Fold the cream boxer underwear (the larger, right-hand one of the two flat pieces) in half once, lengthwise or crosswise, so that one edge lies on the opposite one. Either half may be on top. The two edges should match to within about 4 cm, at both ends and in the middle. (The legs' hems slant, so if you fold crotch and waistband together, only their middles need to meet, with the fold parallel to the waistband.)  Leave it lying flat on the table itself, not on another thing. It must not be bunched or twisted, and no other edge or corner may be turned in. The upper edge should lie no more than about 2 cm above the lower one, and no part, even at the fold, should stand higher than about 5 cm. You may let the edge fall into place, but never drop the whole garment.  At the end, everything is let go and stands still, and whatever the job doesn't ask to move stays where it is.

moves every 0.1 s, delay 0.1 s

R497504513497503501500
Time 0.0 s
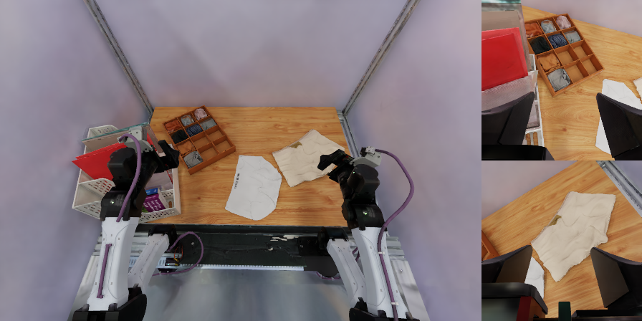C559 R584659347516529595588540473088 L430645348505535593597477504087

R494509526495506502500
R493512538493509503493
R495505545495513504493
R499491549500516504494
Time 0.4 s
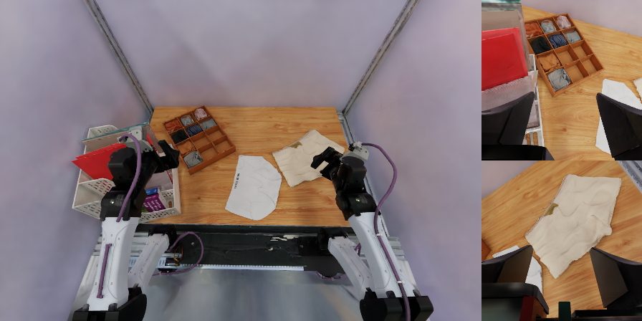C559 R580672354517547587587534465081 L430645348505535593597477504087

R501475539507514503500
R501474541508514504495
R500480542505515504500
R497487549502516504500
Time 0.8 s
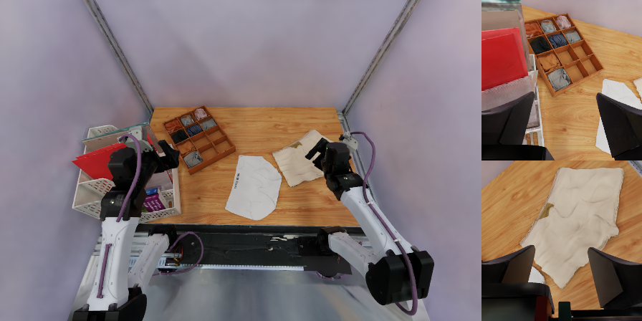C559 R579673364525551582582534454077 L430645348505535593597477504087

R497488540503513503500
R497491537502513504495
R498491538502514504495
R496493547499515504500
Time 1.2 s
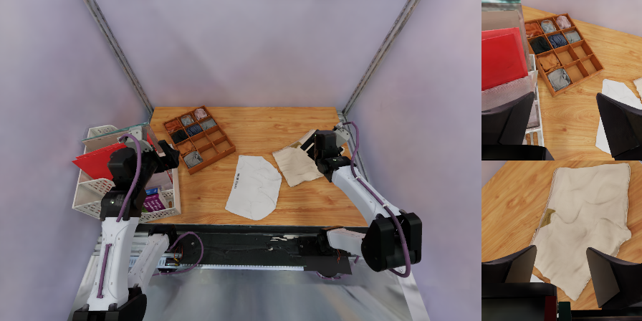C559 R577676375531556577576534445072 L430645348505535593597477504087

R496496535499512503500
R497502531496513503495
R498504529495514503495
R497503537495515503500
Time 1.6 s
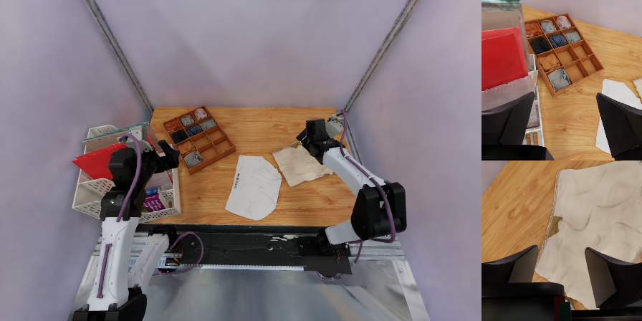C559 R574679386535562570569533436067 L430645348505535593597477504087

R497505530496513502500
R499506520495512501495
R500503515496511500495
R500499518497511500500
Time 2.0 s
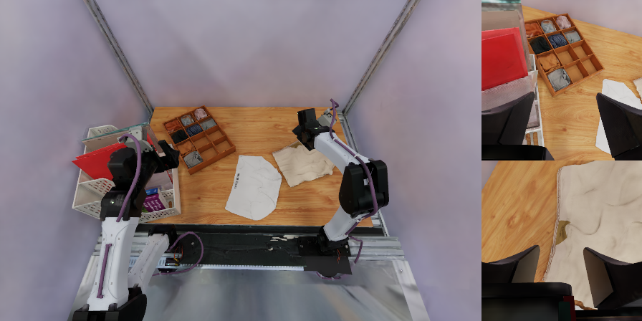C559 R572684394538568563563531429065 L430645348505535593597477504087

R501500516497509500500
R502500511497508499500
R502498508498507499500
R503496508499507498500
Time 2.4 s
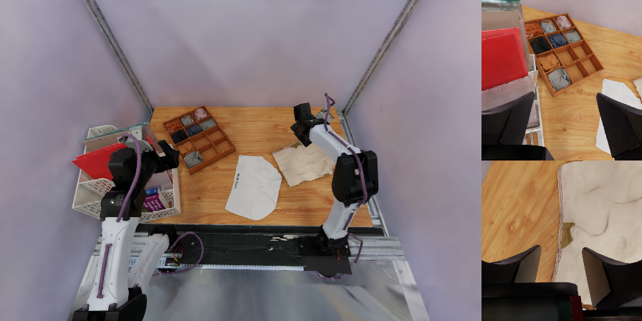C559 R571687399540571558558529424063 L430645348505535593597477504087

R503495509499507498500
R503496509499506498500
R502497509499506498500
R503495505500505498500
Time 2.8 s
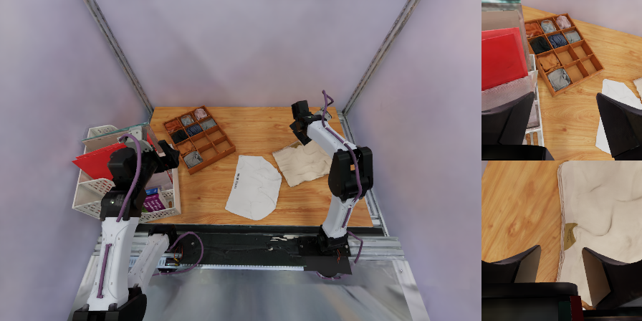C559 R571688402541573555555527421063 L430645348505535593597477504087

R504493504500504497500
R504491502501504497500
R504490503502503497500
R504491503502503497500
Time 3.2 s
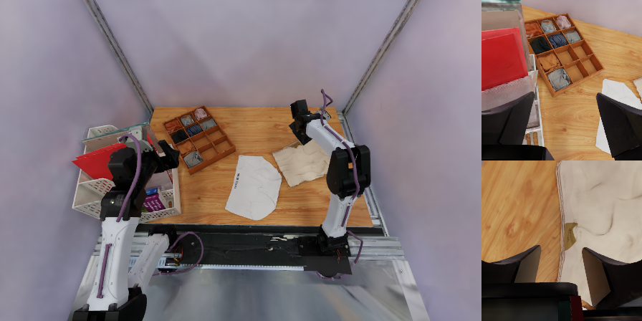C559 R570689402542574553554527420063 L430645348505535593597477504087

R504491503502503497500
R503492503502503497500
R502494502501502498500
R501498500
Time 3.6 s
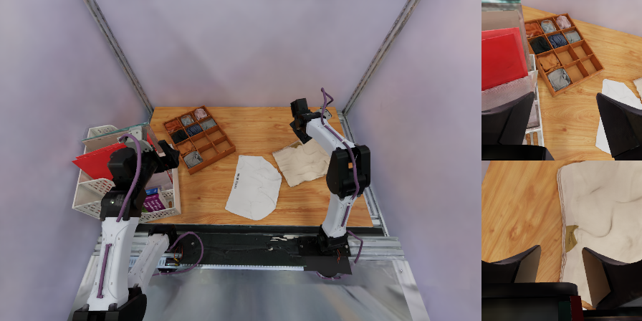C559 R571687403544572553553527420063 L430645348505535593597477504087

R501501499
R501502499
hold
hold
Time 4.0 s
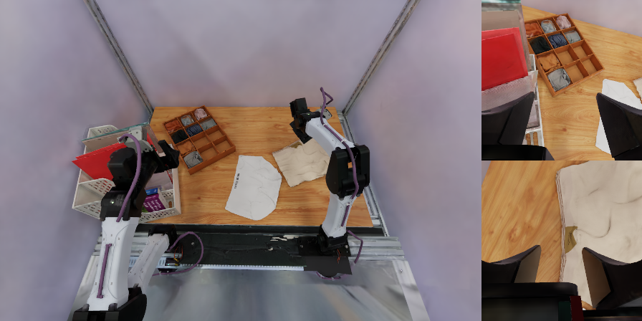C559 R572687403545572552553526419063 L430645348505535593597477504087

hold
R497514505495499499486
R494528510489499498486
R494530510488499498490
